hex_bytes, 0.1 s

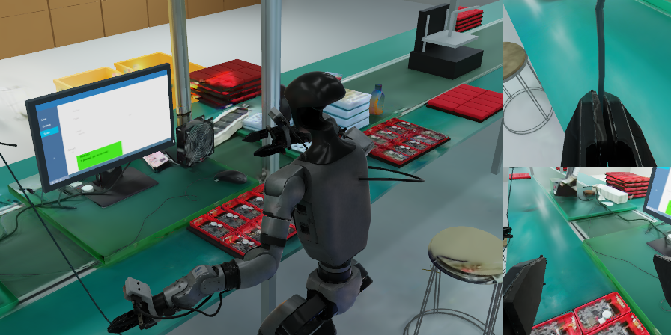R 0 683 1419, -93 12 -35, -36 -2 93, 80. L -303 895 946, -90 35 -25, -26 0 96, 3. Camera 958, 0 47 88, 100 0 0

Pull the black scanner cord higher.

8017D882A8237F97EC0008057FD7FC800800800FFF
